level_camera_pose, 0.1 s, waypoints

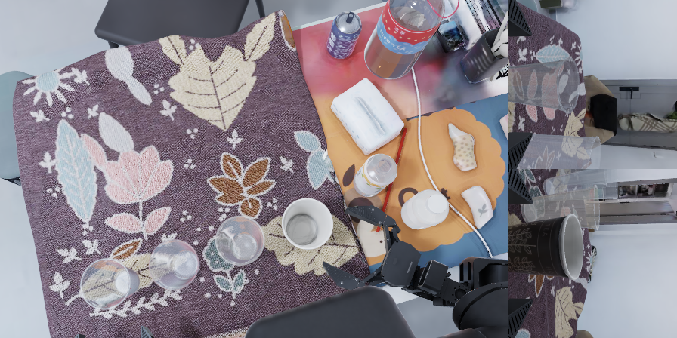R 141 938 109, -89 12 43, 43 -1 90, 108. L -256 908 -54, -12 16 98, 99 -1 13, 108. Camera 1030, 0 97 25, 100 0 0
R535734277411512543543499590108 L436727237488516598599499513108

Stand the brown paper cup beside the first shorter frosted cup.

R540730274410512542542499591108 L436727237488516598599498513107
